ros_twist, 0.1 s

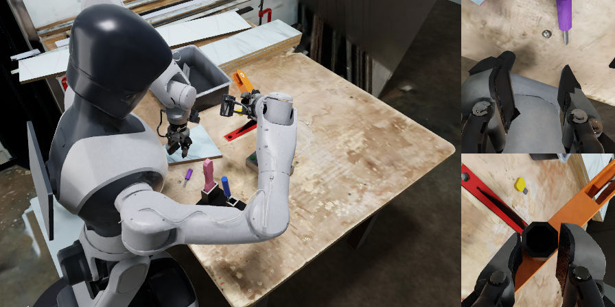R 484 81 278, 12 86 -50, 42 41 81, 29. L 229 125 119, -12 -5 -99, 55 -84 -2, 33. Camera -51 -719 1037, 35 59 -73, 86 -51 0

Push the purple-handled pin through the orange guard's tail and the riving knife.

right_twist: {linear: {x: 0.081, y: 0.014, z: 0.014}, angular: {x: 0.03, y: 0.82, z: -0.47}}
right_gripper: {position: 0.000}
left_twist: {linear: {x: 0.046, y: -0.056, z: -0.107}, angular: {x: -0.13, y: 0.04, z: 0.37}}
left_gripper: {position: 0.032}
